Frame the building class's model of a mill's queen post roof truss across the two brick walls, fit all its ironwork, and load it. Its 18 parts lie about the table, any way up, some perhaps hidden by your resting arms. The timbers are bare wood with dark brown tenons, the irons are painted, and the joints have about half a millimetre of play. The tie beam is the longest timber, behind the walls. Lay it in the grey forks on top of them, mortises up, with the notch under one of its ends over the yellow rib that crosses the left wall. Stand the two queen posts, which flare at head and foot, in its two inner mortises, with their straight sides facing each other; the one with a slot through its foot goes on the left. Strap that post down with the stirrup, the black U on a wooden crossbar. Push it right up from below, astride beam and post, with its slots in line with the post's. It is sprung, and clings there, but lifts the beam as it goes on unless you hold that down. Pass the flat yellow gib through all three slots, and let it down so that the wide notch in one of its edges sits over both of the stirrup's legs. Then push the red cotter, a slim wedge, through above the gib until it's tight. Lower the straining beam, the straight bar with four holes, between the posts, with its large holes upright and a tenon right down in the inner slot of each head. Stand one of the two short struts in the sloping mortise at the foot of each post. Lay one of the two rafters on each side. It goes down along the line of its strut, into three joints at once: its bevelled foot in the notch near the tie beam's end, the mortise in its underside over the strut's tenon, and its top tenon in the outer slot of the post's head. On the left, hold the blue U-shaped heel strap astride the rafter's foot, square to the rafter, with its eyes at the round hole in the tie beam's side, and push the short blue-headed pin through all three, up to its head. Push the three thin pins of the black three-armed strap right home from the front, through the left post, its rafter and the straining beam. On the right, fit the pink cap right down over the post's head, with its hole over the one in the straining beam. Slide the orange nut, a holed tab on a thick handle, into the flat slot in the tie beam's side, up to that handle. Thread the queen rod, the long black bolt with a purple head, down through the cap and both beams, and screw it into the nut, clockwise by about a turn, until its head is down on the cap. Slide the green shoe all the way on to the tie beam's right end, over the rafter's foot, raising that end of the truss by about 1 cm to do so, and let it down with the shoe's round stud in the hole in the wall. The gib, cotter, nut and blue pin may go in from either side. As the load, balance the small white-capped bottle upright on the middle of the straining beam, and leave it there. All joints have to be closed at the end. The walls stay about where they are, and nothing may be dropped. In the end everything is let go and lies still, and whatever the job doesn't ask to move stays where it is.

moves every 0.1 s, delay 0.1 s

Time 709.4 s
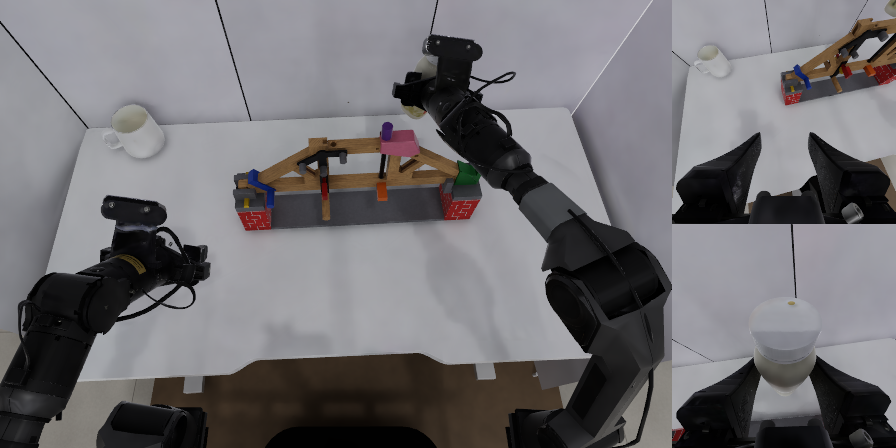C563 R534641393490549587599517502056 L440648318513577562598498482059

R468458478503498506490
R469458476503498506490
R471459475503497506490
R471459473503497505490
R472459472503497504490
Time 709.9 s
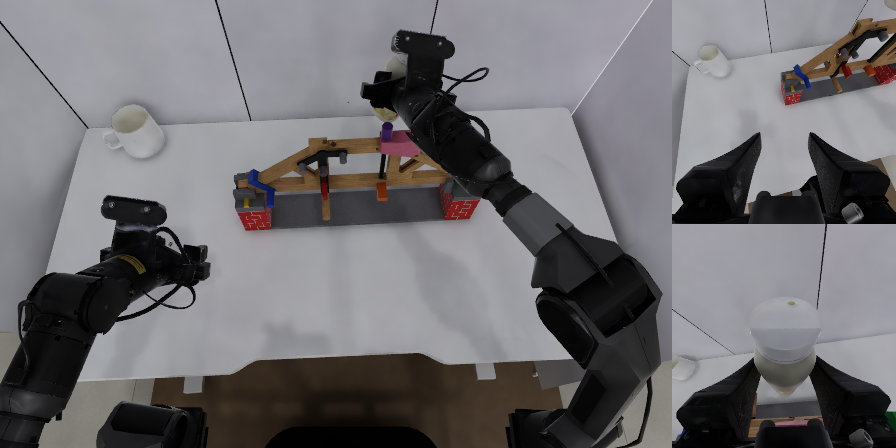C563 R520633384486551585598520504056 L440648318513577562598498482059

R473461472502497503490
R476463471502498498490
R481466473503499494490
R486471476503499491490
R493478487504499493490
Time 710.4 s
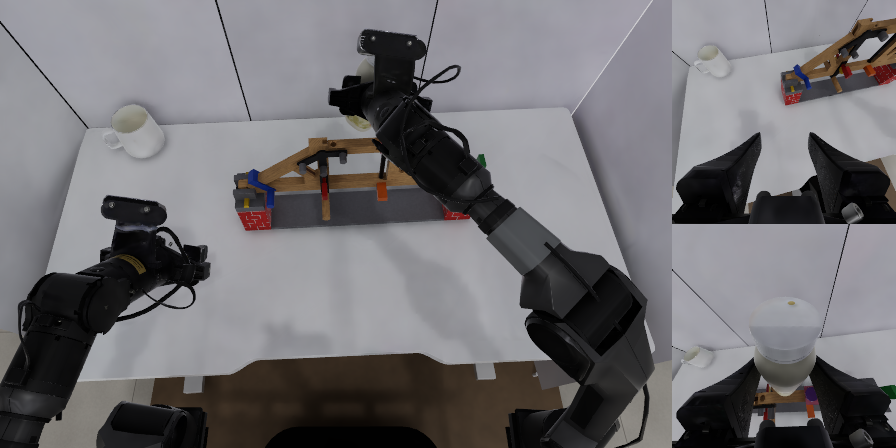C563 R508624373486553584598518505056 L440648318513577562598498482059

R498486490504500491490
R499490491504500490490
R501490492504500490490
R500490494505500493490
R501491497505499497490
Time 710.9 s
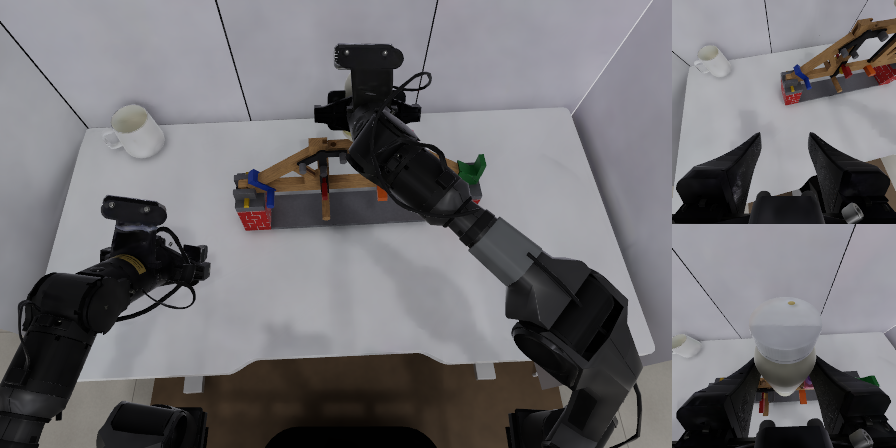C563 R506625368493556583600505505056 L440648318513577562598498482059

R502492499505500499490
R502494500505500500490
R501491500505499501490
R500488500506498501490
R500484500506498501490
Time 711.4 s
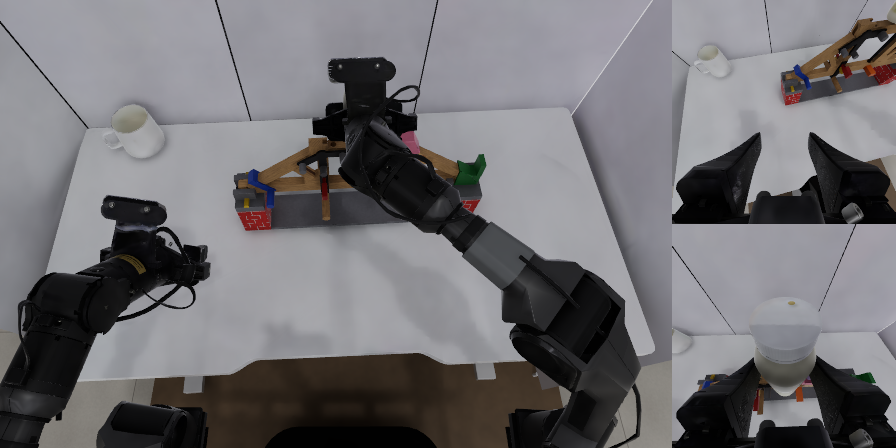C563 R505630366497557582600499504056 L440648318513577562598498482059

R500481500506499502490
R501479500506499502490
R501480500505499503490
R502480501505499502490
R502480501505499502490
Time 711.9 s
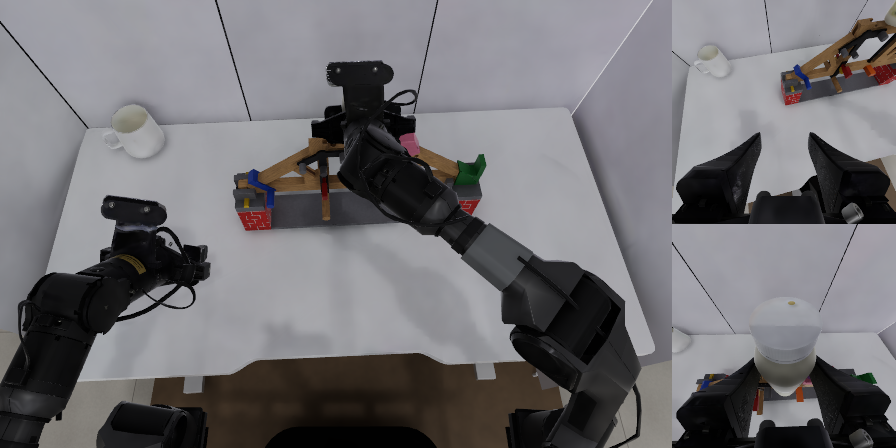C563 R505630366497556583600499505056 L440648318513577562598498482059

R501482501505499502490
R500487501504499502490
R500492501
R500497500
hold
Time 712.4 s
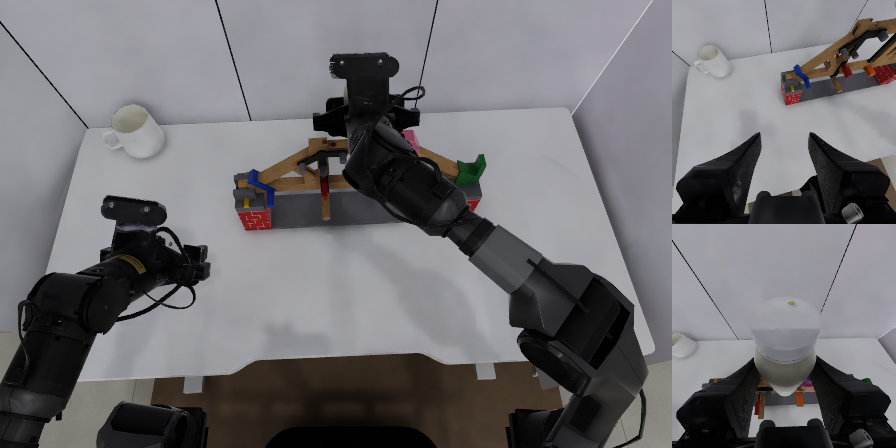C563 R505625366495552585600500506056 L440648318513577562598498482059

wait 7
R500504501
R501507501
R501507501
R501508501
R500508502
R500506501
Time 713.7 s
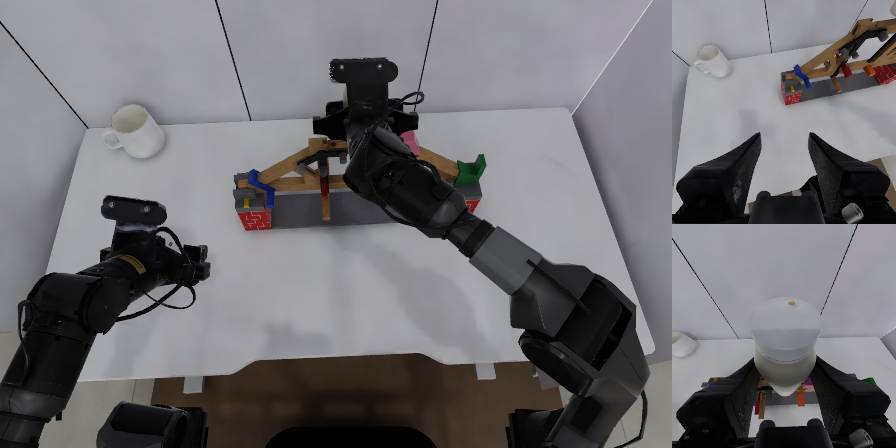C563 R505627366494552585600501506056 L440648318513577562598498482059

R501506501
R501508501
R501506501
R501506501
R501505501
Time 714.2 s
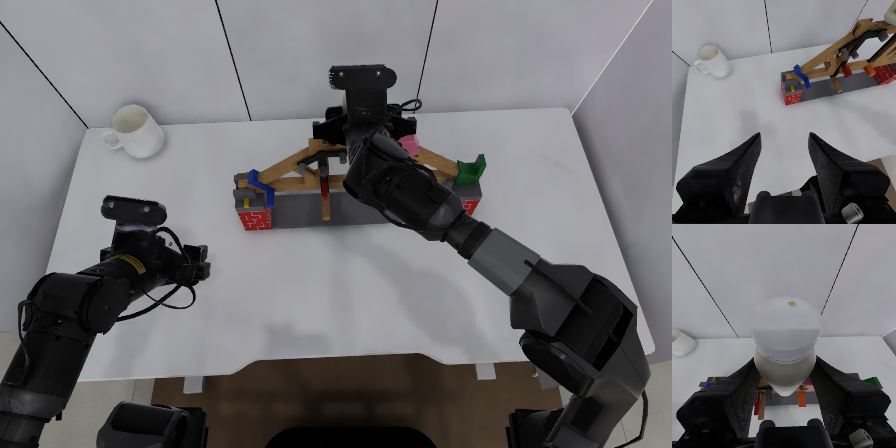C563 R505630366494552585600501506056 L440648318513577562598498482059

R501505500
R501504500
R501504499
R501505499
R501505500
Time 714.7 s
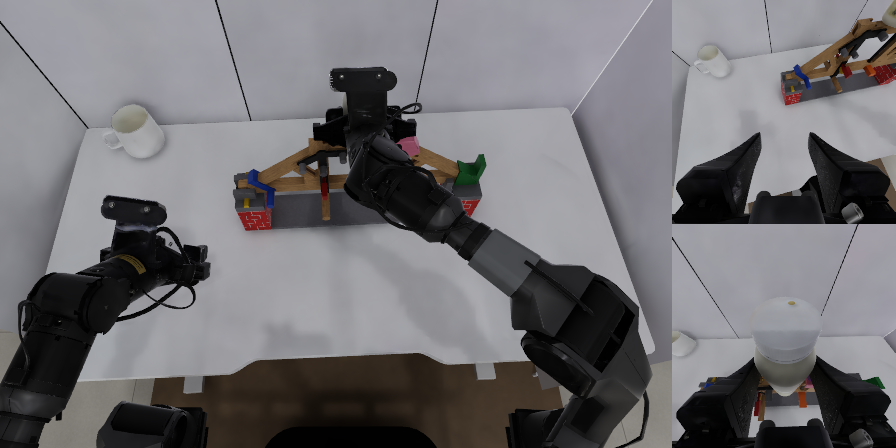C563 R505631366494551586600502506056 L440648318513577562598498482059

R501505500
R501505500
R501505500
R501505500
R501504500
R501504500
R501504500
R501504500
R501504500
R501503500
R501503500
R501503500
R501503500
R501503500
R501503500
R501502500
R501502500
R500502500
R500502499
hold
R501502500
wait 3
R500501500500500500518
R500501500500500500518
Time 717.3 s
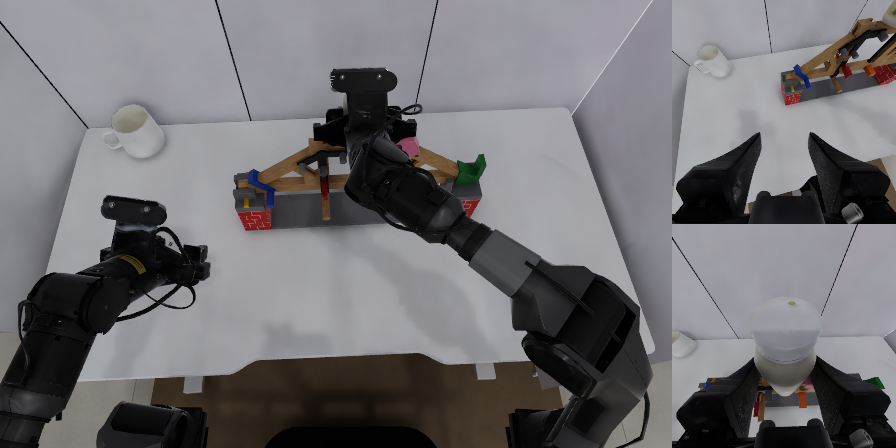C563 R505631366494551586600502506057 L440648318513577562598498482059

R500501500500500500514
R499498501
R499493494
R499490487
R500487482
R501484480
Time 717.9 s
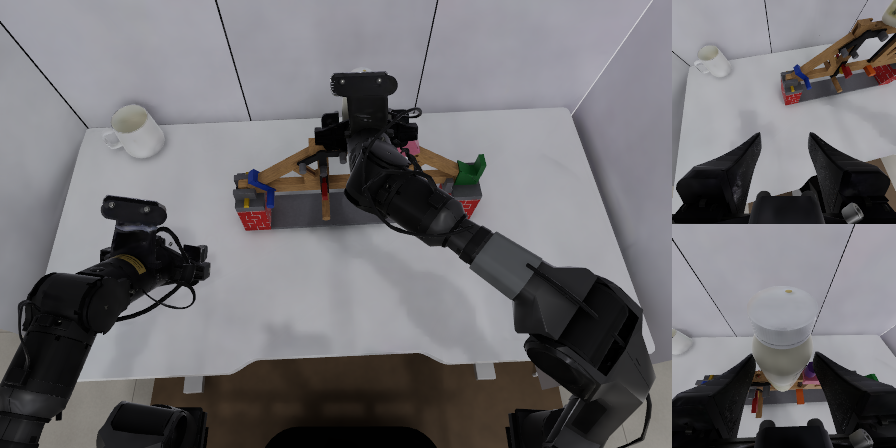C563 R506632365495552585600500506073 L440648318513577562598498482059

R510476470499498501500
R520470460498496501500
R530474466496495501500
R536483476495494501500
R538492485494494500500
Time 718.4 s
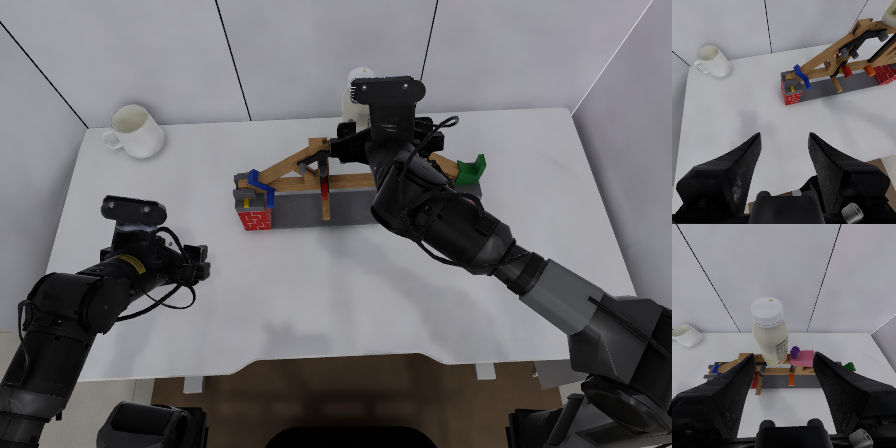C563 R513621352492553584600501509073 L440648318513577562598498482059

R539500489494496499500
R538503490494497499500
R538505490495497499500
R524503493497497500500
R523504491497497500500
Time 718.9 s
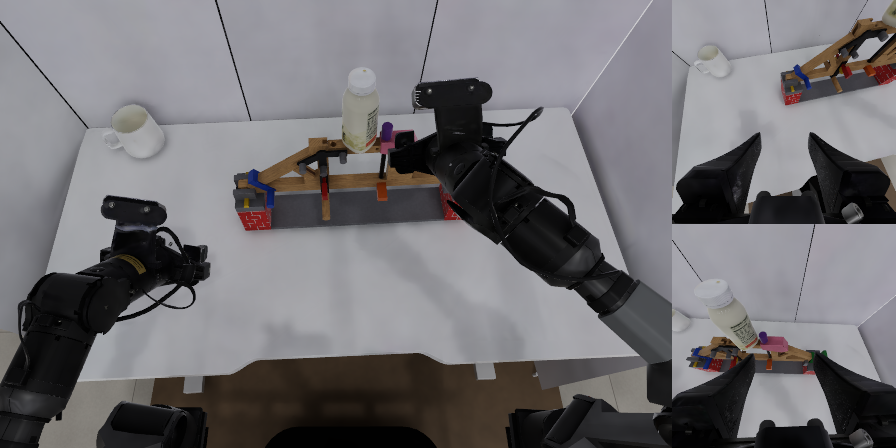C563 R531623347492561579599498511073 L440648318513577562598498482059

R526506489496498500500
R533508487495498500500
R522504490497498501500
R521505488497498501500
R524508485497498501500
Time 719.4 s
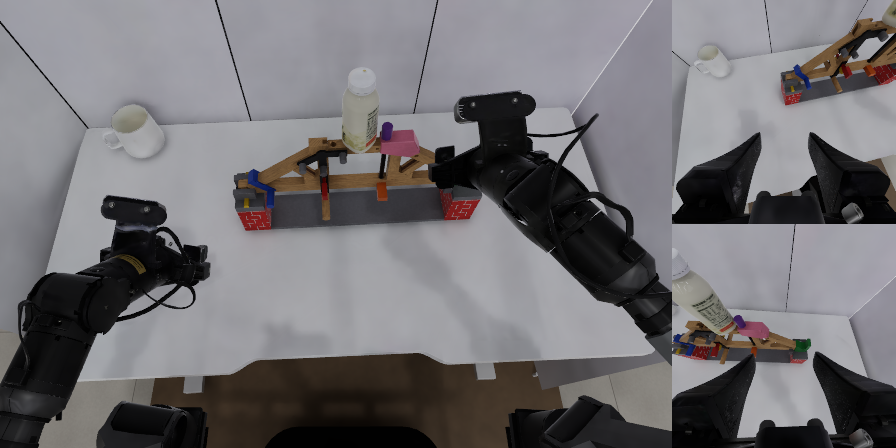C563 R543626343493567574599497512073 L440648318513577562598498482059

R530511482496499501500
R520506488497498502500
R518507486498498502500
R520509482497498502500
R525513478497499502500
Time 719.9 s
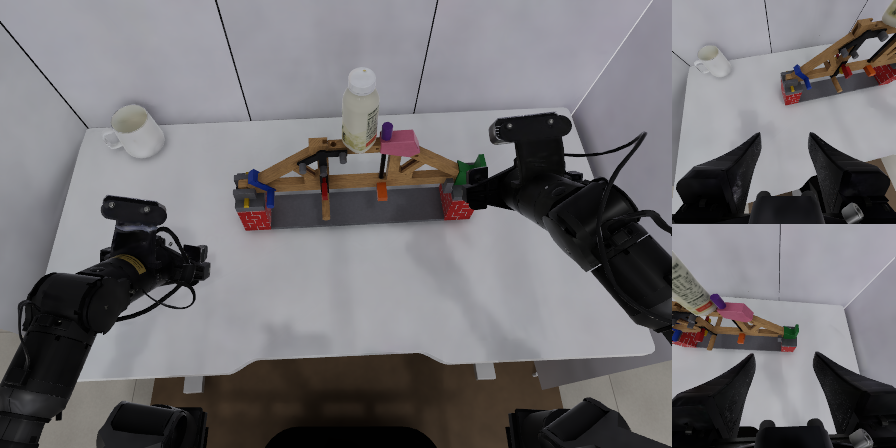C563 R555631336494571570599496512073 L440648318513577562598498482059

R516508485498498502500
R515509483498498503500
R516511480498498503500
R519514476498499503500
R512510483
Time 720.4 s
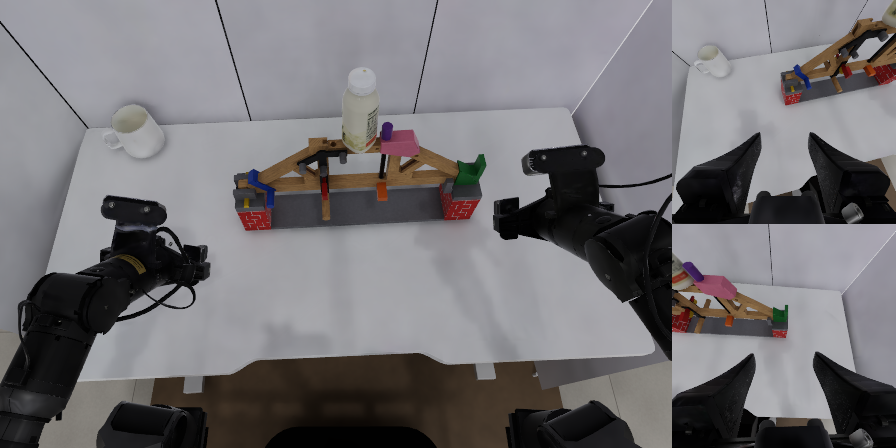C563 R565637327494576565599497512073 L440648318513577562598498482059

R509508485500499503500
R507508486501499503500
R506508486501499503500
R505506488501499503500
R503503492501499503500
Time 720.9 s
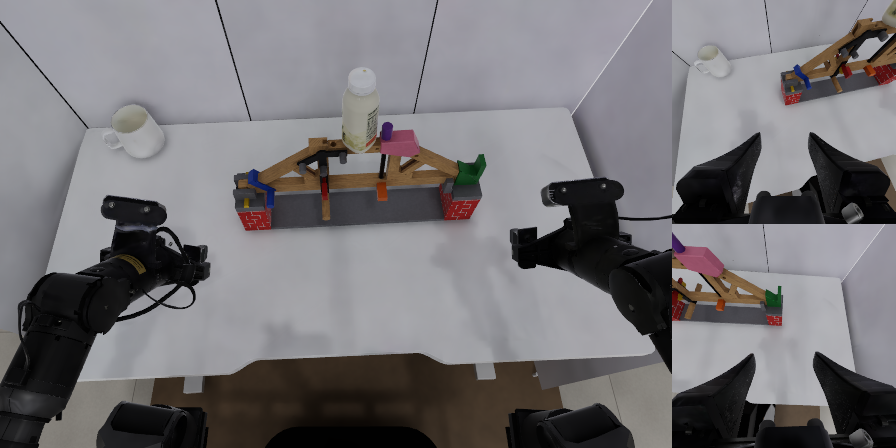C563 R570643319494578563599499512073 L440648318513577562598498482059

R501502494502499503500
R500502495502499503500
R500501496502499503500
R499501496502499503500
R499501497502499503500
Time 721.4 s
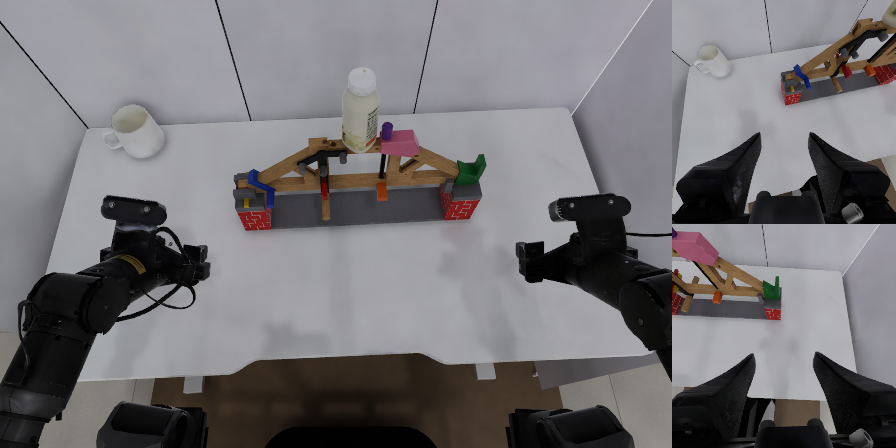C563 R572645315493578562599500512073 L440648318513577562598498482059

R499500497502499503500
R498498499503499503500
R497497501503499502500
R497496502503500502500
R497495503503500502500
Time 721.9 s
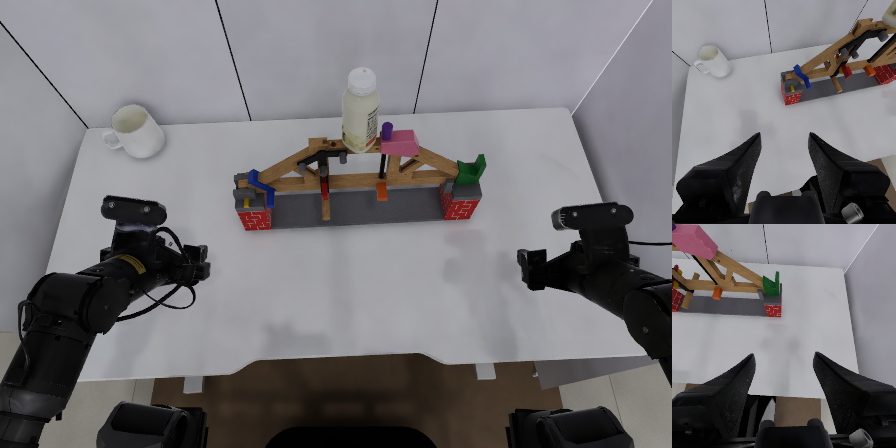C563 R573647313491578561599501513073 L440648318513577562598498482059

R496495503503500502500
R497495503503500502500
R497496503
R498498502
hold
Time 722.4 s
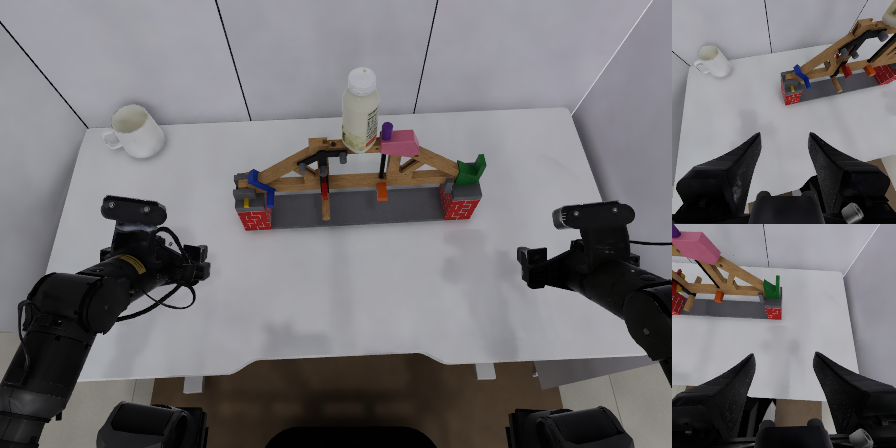C563 R573646314491577563599501513073 L440648318513577562598498482059

hold
hold
hold
hold
hold
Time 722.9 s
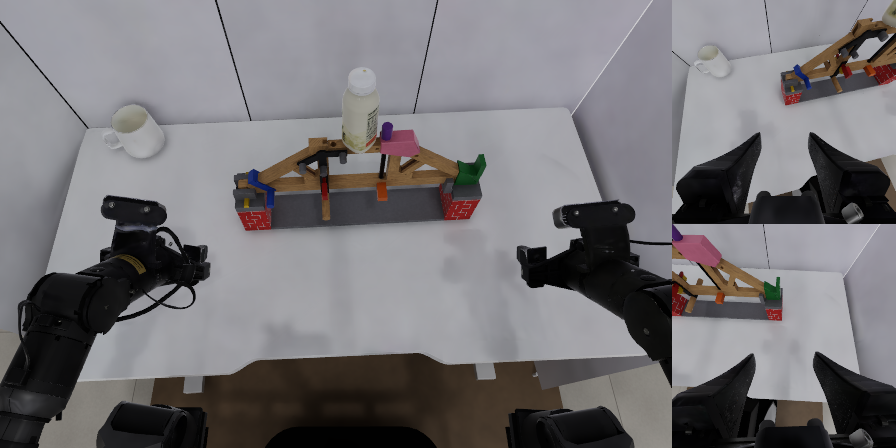C563 R573646314491577564599501513073 L440648318513577562598498482059

hold
hold
hold
hold
hold
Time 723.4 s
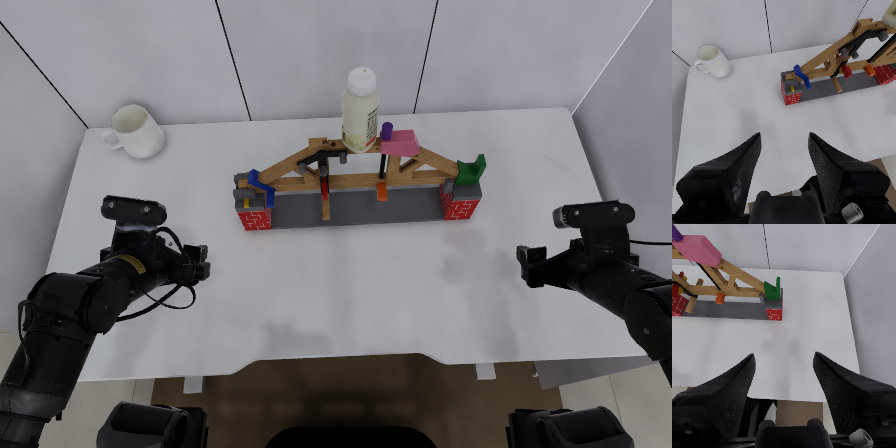C563 R572646314491577564599502513073 L440648318513577562598498482059

hold
hold
hold
hold
hold
